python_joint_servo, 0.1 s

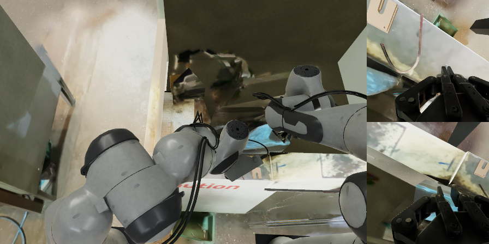R joints 7 -1 -6 -142 -10 130 -20, 413 -333 367, -20 -13 -97, -47 88 -2, 21. L joints -64 26 11 -129 -10 154 -78, 334 -100 252, -1 1 -100, -53 85 1, 5. Camera -6 34 1321, 44 3 -90, 5 -100 -1
right.servo_j([0.126, -0.015, -0.107, -2.484, -0.178, 2.267, -0.353])
right.gripper.move(0.021)
left.servo_j([-1.110, 0.452, 0.193, -2.243, -0.168, 2.682, -1.362])
left.gripper.move(0.005)

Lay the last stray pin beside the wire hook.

right.gripper.move(0.022)
left.servo_j([-1.098, 0.433, 0.179, -2.274, -0.194, 2.705, -1.348])
left.gripper.move(0.000)
